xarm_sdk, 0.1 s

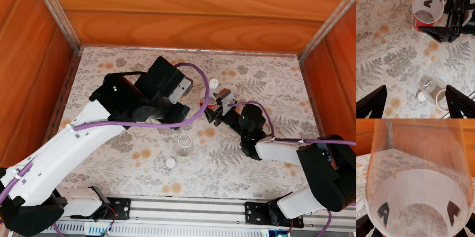R 381 -67 137, 73 67 -16, 68 -73 5, 68. L 264 58 266, 38 -35 -86, -57 -82 9, 65. Camera -4 50 779, 43 0 -90, 3 -100 2
right.set_servo_cartesian([380.9, -66.5, 136.7, 163.4, -80.3, 59.4])
right.set_gripper_position(637)
left.set_servo_cartesian([263.6, 57.6, 266.1, 174.2, -30.4, -31.7])
left.set_gripper_position(608)

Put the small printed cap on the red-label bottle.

right.set_servo_cartesian([389.2, -67.8, 137.2, 181.7, -80.8, 40.8])
right.set_gripper_position(536)
left.set_servo_cartesian([248.3, 69.3, 273.2, 172.5, -28.9, -29.3])
left.set_gripper_position(618)
